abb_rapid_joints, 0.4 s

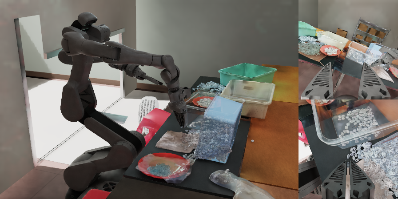R joints 22 -29 -106 -78 72 -54 23, 600 -51 49, 15 27 -95, 88 -48 0, 10. L joints 141 -17 -9 -167 -18 31 -12, 359 247 179, 94 -3 -35, 10 -94 33, 119. Camera 1012 -1729 827, -32 88 -34, 94 34 0
T_ROB_R: MoveAbsJ [21.7,-29.3,-106.3,-77.8,72.2,-54.2,22.7], vmax, fine, tool0;
T_ROB_R: g_MoveTo 10.4;
T_ROB_L: MoveAbsJ [140.6,-17.2,-9.1,-166.9,-17.8,30.8,-12.1], vmax, fine, tool0;
T_ROB_L: g_MoveTo 118.8;

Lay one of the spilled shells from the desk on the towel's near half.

T_ROB_R: MoveAbsJ [16.6,-38.9,-96.2,-89.0,98.9,-63.2,-12.0], vmax, fine, tool0;
T_ROB_R: g_MoveTo 5.9;
